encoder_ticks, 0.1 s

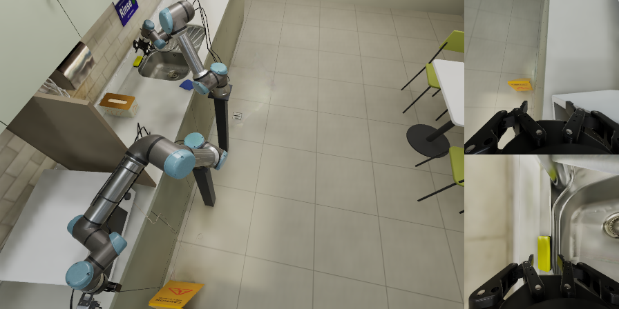R joints 59 -59 103 -162 -73 -118, 714 -497 82, 53 1 -85, -85 -1 -53, 58. L joints 159 -56 70 -117 -94 154, 166 1069 184, 14 18 -97, 99 7 15, 87. Camera -353 928 1293, 10 -47 -87, -98 -21 0
2714,1377,3220,205,1215,705,58,3861,1416,2847,719,979,3801,87

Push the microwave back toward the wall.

2714,1377,3220,205,1215,705,58,3853,1413,2841,718,974,3797,88
